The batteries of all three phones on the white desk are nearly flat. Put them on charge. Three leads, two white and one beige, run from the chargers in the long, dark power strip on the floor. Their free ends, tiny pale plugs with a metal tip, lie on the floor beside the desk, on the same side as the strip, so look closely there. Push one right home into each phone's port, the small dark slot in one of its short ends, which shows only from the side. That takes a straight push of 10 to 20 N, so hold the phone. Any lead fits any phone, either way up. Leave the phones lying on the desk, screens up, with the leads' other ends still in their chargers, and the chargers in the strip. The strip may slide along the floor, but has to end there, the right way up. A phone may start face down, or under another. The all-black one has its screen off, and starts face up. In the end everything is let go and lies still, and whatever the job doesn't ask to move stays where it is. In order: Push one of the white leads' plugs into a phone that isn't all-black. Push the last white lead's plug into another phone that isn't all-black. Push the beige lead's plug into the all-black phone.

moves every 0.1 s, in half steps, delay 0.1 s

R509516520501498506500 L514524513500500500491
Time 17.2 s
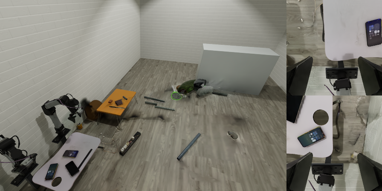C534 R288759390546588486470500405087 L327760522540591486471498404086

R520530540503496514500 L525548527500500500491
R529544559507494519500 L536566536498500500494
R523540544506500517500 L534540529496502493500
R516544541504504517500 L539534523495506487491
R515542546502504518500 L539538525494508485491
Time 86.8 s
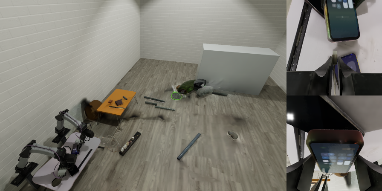C534 R326822440495599516400495498072 L334817470471558424406466509009

R520494505506502490490 L468532520511502520492
R515496502502502493490 L465532519511500520492
R508498500 L465532519511500520492
R504498499 L465532519511500520492
L465532519511500520492
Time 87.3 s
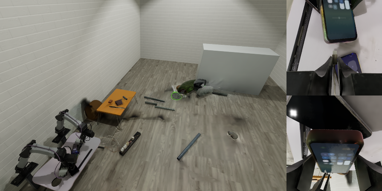C534 R329822441499598518400499498072 L334817471471558424407465510009

L469532518509500518492
L477528516508500515492
L488524511507500511492
L493520506506500507492
L497518503
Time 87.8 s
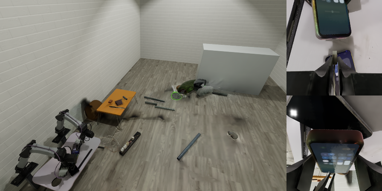C534 R329822441499598518400499498072 L330819473467558426409459508009

L499512502
L500506500
hold
hold
hold
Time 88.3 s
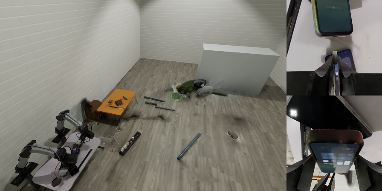C534 R329822441499598518400499498072 L330820473466559427410458508009

hold
L500498492502500500492
L501494485506500499492
L502492481507500496492
L503488479507498496492
L507484478507498494492
L513480476506496490492
L519476475505496488492
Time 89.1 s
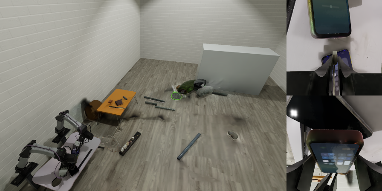C534 R329822441499598518400499498072 L328822472464563431411454505009

L522472474503498487492
L525470477499498486492
L528470481496498484492
L523474486495498487492
L523474484495498487492
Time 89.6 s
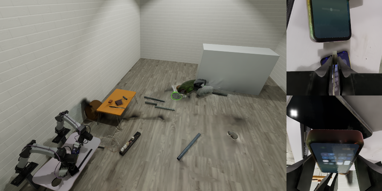C534 R329822441499598518400499498072 L328821471464565433411454503009

L523474484494498485492
L523474484494498485492
L521474486495500487492
L518474487495500487492
L513478493496500491492
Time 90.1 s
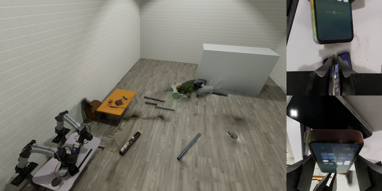C534 R329822441499598518400499498072 L330820469467565432409458503009

L505486497497500495492
L500494498
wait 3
L498500499
L499500494
L498500492
L498500490
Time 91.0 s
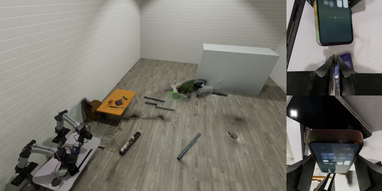C534 R329822441499598518400499498072 L330818468469565431408460504009

L500500490
L501500489
R499498504 L501500487
R500496508504498499490 L501500485
R500496510 L500498484
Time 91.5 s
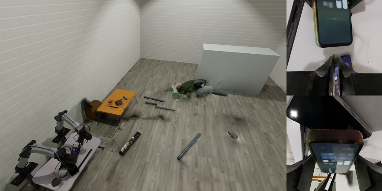C534 R329822440499598518400499498072 L330819467469566432409460503009

R499494515506498499490 L500496484494502499492
R501494514506498499490 L499494486494502499492
R501494512506498499490 L499494488494502499492
R501494512506498499490 L499494488494502499492
R501494512506498499490 L499494488494502499492
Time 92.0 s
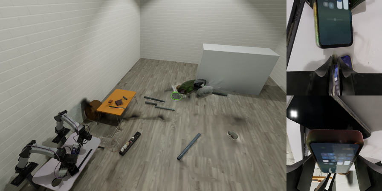C534 R329822440498598518400499499072 L330819467469566432408460503009

R501494512506498499490 L500494490494502499492
R501494512506498499490 L500496492
R501494512506498499490 L500496492
R501496512 L500496492
R500494510 L498496492
R500496510 L499496494
R502496510 L499496494
R502496510 L499496494
R502496510 L499496494
R502496510 L499496494
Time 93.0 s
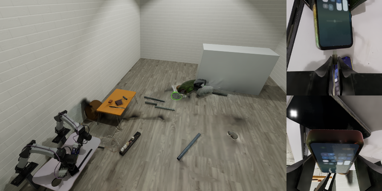C534 R328822440498598518400499498072 L330818466469566432408460503009

R502496510 L499496496
R503496512 L499498496
R502496510 L499498496
R502496510 L499498496
R502496510 L499498496
R502496510 L499498496
R502496510 L499498496
R502498510 L499498496
R502496510 L499498496
R501486537514496499490 L493490479490504502492
R498476566526494498490 L486480460484506502492
R498476568526494498490 L486480460484506502492
R494464594537492499490 L480472443476510504492
R493454613545488497490 L474468434472514503492
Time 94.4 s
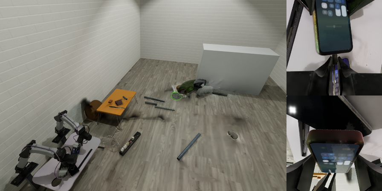C534 R328821442498598522400499497072 L329817465468564430409458503009

R493454613545488497490 L475468432471514501492
R494454611545490497490 L475468434471514501492
R494454611545490497490 L477468433471514501492
R498466583532492496490 L485478446479512499492
R501476562524494496490 L489484457483508498492
R502478557522496497490 L492486459485508498492
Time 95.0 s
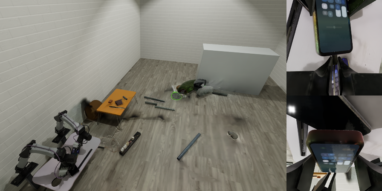C534 R328821442498598522400498497072 L329817465467564430410457503009

R504484542516498496490 L496492466489506497492
R505490530510498498490 L497496472493506496492
R505494519505500497490 L501498477495504495492
R505496513503500497490 L502500481497504495492
R506498507501500498490 L502504485499504494492
R506500501500502498490 L503504487499502494492
R507502496495502497490 L505506488501502494492
R506504490493502498490 L506508492502502493492
R507506486491504498490 L507510496502500493492
R508506482491504498490 L508510498504500493492
R508508482491504498490 L507510496504500493492
R506506482491504498490 L507510496504500493492
R506506482491504498490 L508510498504500493492
R506506484491502498490 L508510498504500493492
R506506482491502498490 L508510498504500493492
R506506484491502498490 L506510499504502493492
R506506484491502498490 L506510501503502495492
R505506486491502498490 L505508503
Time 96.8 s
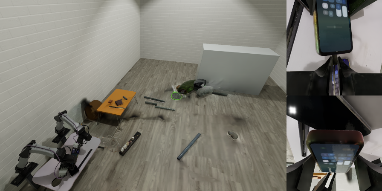C534 R328821441498598521400499498072 L330818465468565431409459503009

R503506489494502499490 L503508503
R501506489494502499490 L501508504
R500506492494502501490 L499508504
R500506492 L499506504
R498506492 L499506504
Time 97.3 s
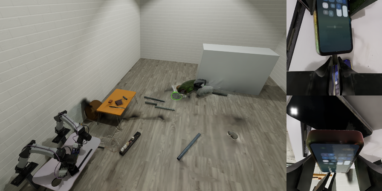C534 R329821441499598520400500498072 L330818464469565431408460503009

R499504494 L497506505
R499506494 L497506505
R499504494 L497504505
R499504494 L497504505
R499504494 L497504505
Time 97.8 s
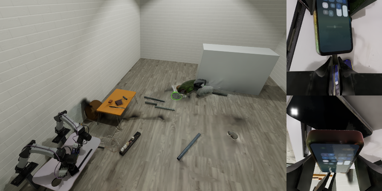C534 R329821441499598519400500499072 L331818464469565431408461504009

R499504494 L499504504
R497504495 L499504504
R497504495 L499502504
R497504495 L497502505
R497504497 L497502505
R497504497 L497502503
R497504497 L497502503
R497504497 L497502503
R497504497 L497502503
R497504497 L497502503
R498504499 L497502503
R497504497 L497502503
R498504499 L497502503
R498504499 L497502503502498501526
R498502499 L497502503502498501526
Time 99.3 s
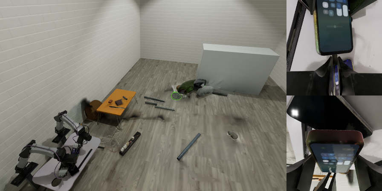C534 R329821440499598518400500499072 L331818464469565431408461504023

R498502499 L499502502502498501521
L499502504
L499502504
L499502504
L499502504
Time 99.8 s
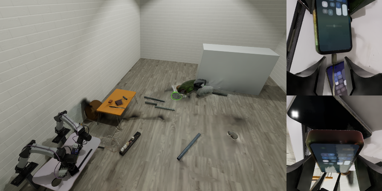C534 R329821440499599517400499499072 L331818464469565431408461504034

L499502504
L499502504
L501474512
L501446520
R472492497 L509440529502494500500
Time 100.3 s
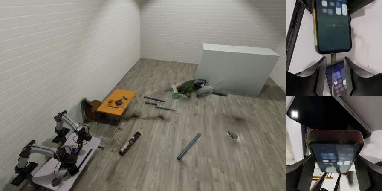C534 R329821440499599517400499499072 L329817465467565432410457503034

R444484491500502498490 L525438533501488496500
R419476487 L530444540502484493500
R417464481497504488490 L538456544504478493500
R432460476497504480490 L544464547506472492500
R436474473495504481490 L549474550506468492500
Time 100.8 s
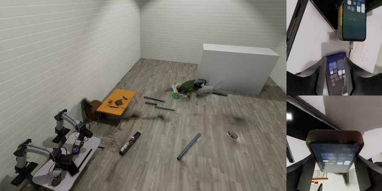C534 R311820438495598517400494501072 L333813472473566430412454490034

R434490473496504483490 L552480553508464492500
R432500474494504483490 L554488553508464492500
R432504474492502483490 L556490550508464490500
R444520483492502483490 L560490551508462490500
R454540491492502485490 L561490555508460490500
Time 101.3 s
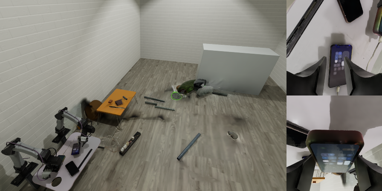C534 R294822435497599516400496504072 L339814482486570430419451468034

R466550496493502487490 L558488552507464488500
R488544495493502487490 L562488559509460487500
R511532493492502483490 L568488566511454487500
R523522492493502481490 L573488573511448487500
R521524493494502485490 L577488578511446487500
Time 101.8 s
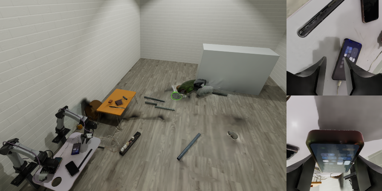C534 R289829435498599515400497504072 L345815493499573432430451448034

R515522494495502489490 L579488579514444488500
R511524493494502491490 L579488579514444488500
R507526494494502493490 L577488580514444488500
R503528495495502495490 L577490580514444488500
R503524495495502497490 L562488559511458487500
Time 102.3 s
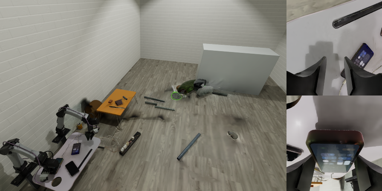C534 R290831435501599515400501504072 L355817507519579441456454423034

R503520495 L559488555513462485500
R503518495 L557490554513464486500
R503516495 L557488556513464486500
R501516496 L553486549511472485500
R501512496496502499516 L550486543510474483500
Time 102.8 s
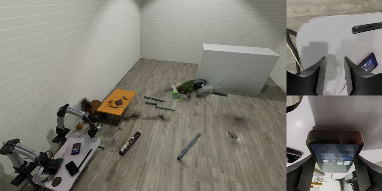C534 R290833435502599514400502504072 L359818513527582449471457415034

R501508498498502499516 L549488539508478484500
R502504500498502499513 L549488539508478484500
R500504498 L546490538509480485500
R498502499 L544492537509480485500
R497502497 L544492535511482485500
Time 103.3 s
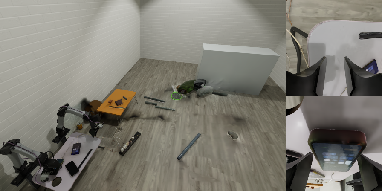C534 R291833435503599514400503504086 L361818517533582454480458411034

L544492537511482485500
L542494535509484485500
L540492529509488485500
L537492526507490486500
L534492522507492486500
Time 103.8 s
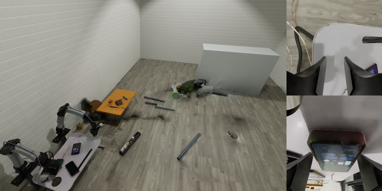C534 R291834435503599513400502504086 L363818519535583457485460410034

L534492520507494486500
L534492520507494486500
L534492520507496486500
L531492517507496488500
L524492513506498490500
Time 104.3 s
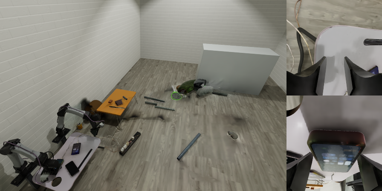C534 R291834435503599513400502504086 L365818520538583459486462409034

L518494506504498493500
L513494503
L508496500
L504498499
hold
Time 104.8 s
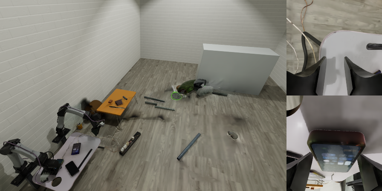C534 R291834435503599513400502504086 L367817522542582461485464408034

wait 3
L513508519500486502500
L527514543505470503500
R498490500 L538520563507456502500
R498482500 L543522574509446502500
R498474500 L545524573509444502500
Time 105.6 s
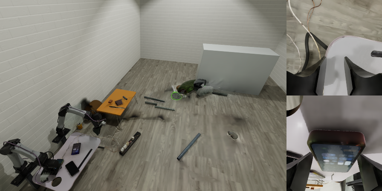C534 R291834435503599513400502504086 L371820528546584471501466406034

R500466500 L547526573510442500500
R506438501 L544528571510442500500
R515410501501498494500 L541530572510440500500
R545400499501484494500 L539532573510440500500
R561410497501468498500 L538534571512442499500
